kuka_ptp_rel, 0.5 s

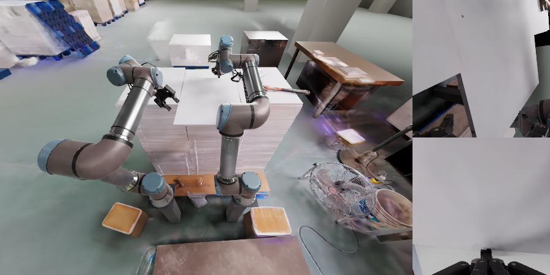R joints 90 -70 58 -105 -88 -3, 740 -129 47, 47 4 -88, -8 100 0, 0. L joints 80 -103 88 -65 -137 195, 329 156 70, -25 -69 -68, -23 -64 74, 88. Camera -340 -4 567, 66 -2 -75, -2 -100 1

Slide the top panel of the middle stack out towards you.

R: PTP_REL {A1 0.05, A2 -2.04, A3 2.21, A4 -0.09, A5 -0.02, A6 0.04}
R: GRIP(0.0)
